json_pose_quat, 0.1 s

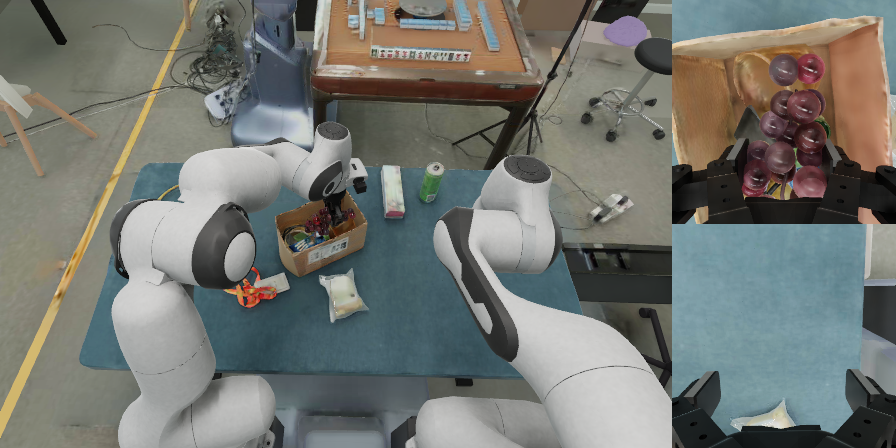R 334 -254 325, 1 -1 -100, -100 0 -1, 85. L 565 53 149, -1 0 -100, -93 -38 1, 48. Camera -86 26 1119, 54 1 -84, 5 -100 2
{"right": {"position": [0.334, -0.254, 0.325], "rotation": [0.001, -0.708, 0.706, -0.007], "gripper": 0.085}, "left": {"position": [0.565, 0.053, 0.149], "rotation": [0.002, 0.830, -0.558, -0.004], "gripper": 0.048}}

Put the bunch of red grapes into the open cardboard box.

{"left": {"position": [0.567, 0.054, 0.132], "rotation": [-0.001, 0.829, -0.559, -0.004], "gripper": 0.008}}
